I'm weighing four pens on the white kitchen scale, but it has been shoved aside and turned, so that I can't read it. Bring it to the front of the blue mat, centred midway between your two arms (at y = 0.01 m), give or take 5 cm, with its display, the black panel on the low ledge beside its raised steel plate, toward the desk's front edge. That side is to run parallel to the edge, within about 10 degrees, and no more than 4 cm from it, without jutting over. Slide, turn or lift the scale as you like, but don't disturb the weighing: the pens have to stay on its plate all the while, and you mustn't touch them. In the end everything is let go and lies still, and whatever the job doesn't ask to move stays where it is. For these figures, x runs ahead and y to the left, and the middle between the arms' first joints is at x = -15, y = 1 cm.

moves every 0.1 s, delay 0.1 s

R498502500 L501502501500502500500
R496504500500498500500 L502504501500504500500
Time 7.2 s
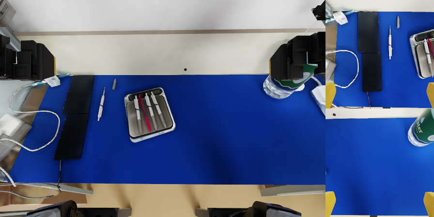C561 R568566311500589545600499501094 L432565310501588547600498502094

R491509499501495500494 L506509504500509500500
R485512499502493501494 L510511507501514500500
R478515497503489501490 L515515509502520500500
R473515496504487501493 L519519510502525499500
R470517495504485502490 L522521510502528499500
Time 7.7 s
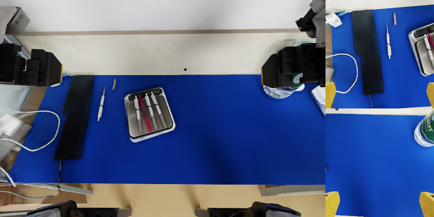C561 R564572311498590544600500507083 L434570311506589545599499490094

R470519495504484502493 L523521511502530499500
R470520495504484502489 L524522512502531499500
R469519495504484502492 L524522512502531499500
R469519495504484502490 L524522511502531498500
R470519495504484503493 L524522511502531498500
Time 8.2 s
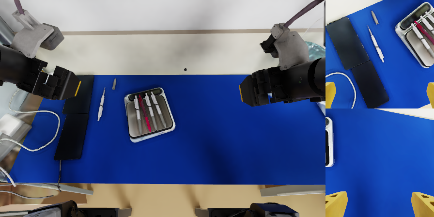C561 R554581309488588546597500525066 L440580315520589540591498458094

R470520494504484503490 L524522511503531498500
R469520494504484503493 L524522512503531498500
R469520494504484502490 L524521511503531498500
R470519494504485502492 L524521511503531498500
R470520494503485502491 L523522511503531497500
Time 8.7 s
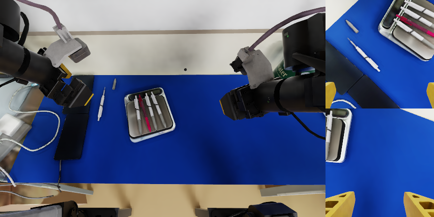C561 R543591308477586546591501542049 L447591319533590529570497429094

R470520494503485503494 L523522511504531497500
R470520494503484503500 L523521512504530497500
R470520493504484503500 L523519512505530497500
R470520493504484503500 L522518513505530497500
R470520492503484502500 L522516515506530496500
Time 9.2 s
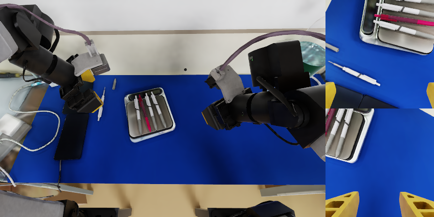C561 R532601307468584544582501558042 L454603322542590513541494409094

R471520493503484502500 L521513517507530496500
R473520494502485502500 L520510516507527496500
R480517494500488502500 L517505514506521496500
R482515493500490501500 L515503511505518496500
R483512495501491502500 L514502511505516496500
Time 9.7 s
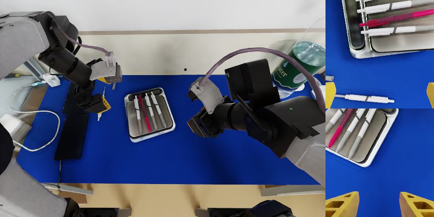C561 R523608306459582541571500570042 L459612326545589500510495401094

R484512495501491502500 L513502510505515496500
R488510495500493501500 L512500509504512496500
R489509495500493501500 L511498508503510496500
R489508496500493501500 L510498509503509496500
R489508496500494501500 L510499509503509496500
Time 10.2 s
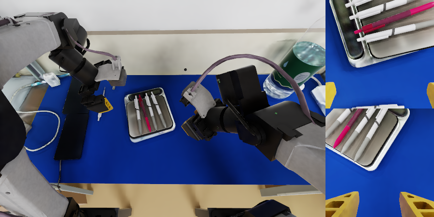C561 R519611305456581540566499575042 L461615327545589495495496400094

R489507495500494501500 L510499508503507496500
R490506495500495501500 L510498507503507497500
R491506496500495501500 L509497508503506497500
R493505496500496501500 L508496508502505497500
R494504496500496501500 L506495506502503497500
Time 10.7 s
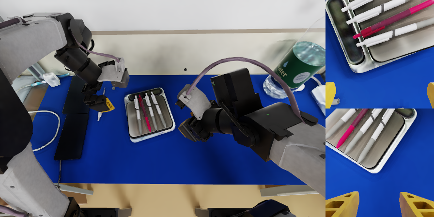C561 R517613305455580539564499577042 L463616328545589492488497401094

R495503496500496501500 L506495506502502497500
R495502497500497502500 L506494506502502497500
R495502497500497502500 L506494506502501497500
R495502497499497501500 L505495504502501497500
R496502497 L504497502
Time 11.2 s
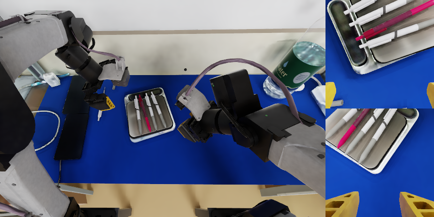C561 R516614305454580538563499578042 L463616329545589492486498401094

R497501498 L503498501
L502499501
hold
hold
hold
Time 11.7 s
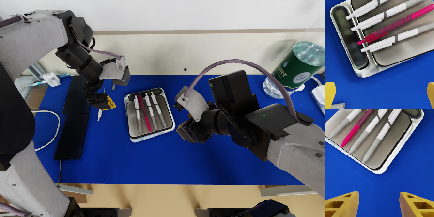C561 R515614304453580537561500579042 L464615329547588492486499401094

hold
R500509501 L499508504499500505500
R499517501 L498515507498500510500
R499528500498500498500 L496525509497500515500
R500534498497500497500 L493531509496499518500
R500534499496500496500 L491533508497498518500
R502532499496501495500 L490531507497498516500
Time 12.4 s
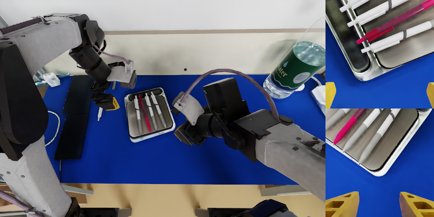C561 R514622305453581535560501580042 L466622332537592488482495402094

R502522501498501495500 L490522504498497513500
R502518502498502494500 L491519503499497510500
R501515504499502494500 L493516502500497508500
R501515505499502495500 L495517499498498507500
R502509506500503496500 L495515495497498506500
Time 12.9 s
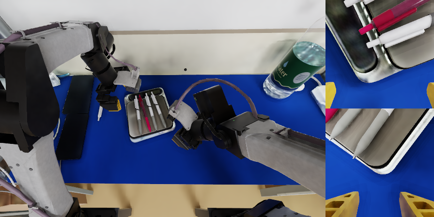C561 R513632304456585530559502581042 L465629334527595489483493402094

R501506506500503496500 L496515494497498505500
R500504508500503496500 L496513494498497504500
R499504510499503496500 L496515491497497503500
R498501512500503497500 L496515489496497503500
R496498513501503497500 L497514489496498503500
